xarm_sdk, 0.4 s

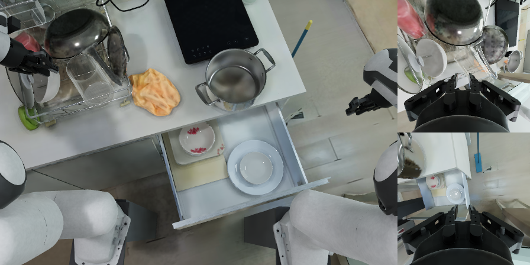R 366 -477 154, -5 25 -97, 17 -95 -25, 30. L 417 475 252, 10 -40 -91, 14 -90 41, 30. Camera -25 7 1126, 29 1 -96, 4 -100 0
right.set_servo_cartesian([365.6, -476.9, 154.1, -165.3, 0.1, 10.2])
right.set_gripper_position(304)
left.set_servo_cartesian([417.5, 474.9, 251.7, 155.7, -1.9, 9.4])
left.set_gripper_position(304)

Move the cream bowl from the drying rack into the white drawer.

right.set_servo_cartesian([365.7, -476.8, 154.3, -165.2, 0.1, 10.3])
left.set_servo_cartesian([450.7, 530.0, 223.4, 159.0, -2.3, 12.9])
left.set_gripper_position(306)
